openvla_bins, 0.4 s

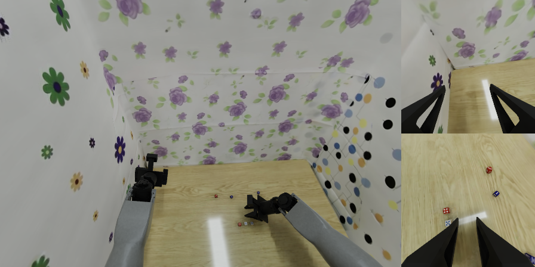R 223 377 865, -65 43 62, 18 -71 69, 35. L -214 172 832, -6 -16 99, 99 12 8, 89. Base. Camera 930, 0 -69 -73

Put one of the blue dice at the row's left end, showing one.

111 106 148 127 164 151 101 128 128 128 128 128 128 252 128 128 128
